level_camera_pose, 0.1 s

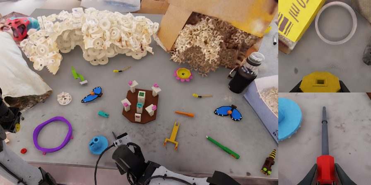R -63 722 241, -36 70 62, 87 0 50, 19. L -550 707 344, -15 99 0, 0 0 100, 38. Camera 761, 0 80 61, 100 0 0
R484680310464570562587500550019 L362677336485599500500500600038

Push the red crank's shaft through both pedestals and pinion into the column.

R485680310466571561587499549007 L364676336485599499503501600026
